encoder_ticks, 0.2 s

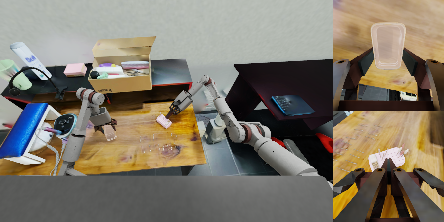R joints 148 -98 -84 -22 32 97 -113, 584 -16 45, -31 63 -71, 89 45 1, 0. L joints -99 -93 111 -114 0 124 -42, 476 325 57, -1 0 -100, 36 -93 -1, 56. Torso joints 634. Base. Head 0 55. Camera 114 -3 774, 58 -1 -82, 0 -100 1
3730,936,1087,1793,2415,3155,765,0,925,985,3309,756,2048,3453,1567,56,634,0,0,2048,2048,2673

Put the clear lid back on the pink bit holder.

3729,936,1087,1786,2415,3159,767,0,918,981,3309,745,2051,3469,1562,49,634,0,0,2048,2048,2671
